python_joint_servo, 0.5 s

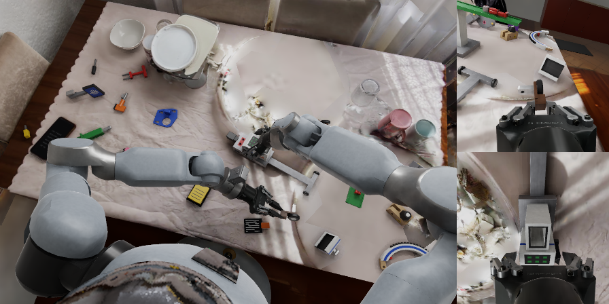R joints 22 76 -94 83 -107 24 18, 468 99 66, 3 48 -88, -100 6 0, 81. L joints 44 -46 38 -102 -42 18 23, 306 -97 50, 6 -86 -50, -95 -21 25, 20. Camera 100 -12 1011, 31 16 -94, 46 -89 0
right.servo_j([0.381, 1.327, -1.642, 1.444, -1.861, 0.422, 0.310])
right.gripper.move(0.081)
left.servo_j([0.767, -0.800, 0.659, -1.776, -0.731, 0.317, 0.407])
left.gripper.move(0.020)

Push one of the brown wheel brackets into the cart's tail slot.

right.servo_j([0.361, 1.324, -1.625, 1.435, -1.875, 0.430, 0.314])
right.gripper.move(0.040)
left.gripper.move(0.000)
